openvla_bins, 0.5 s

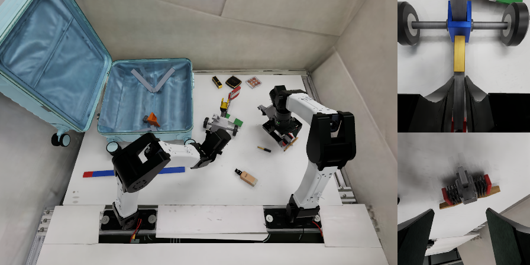R 384 28 912, 26 50 83, 84 -54 6, 74. L 78 36 933, 27 -41 87, 95 28 -16, 14. Camera 850, -1 -51 -86

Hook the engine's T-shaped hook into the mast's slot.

121 133 123 175 167 157 198 128 128 128 128 128 128 0
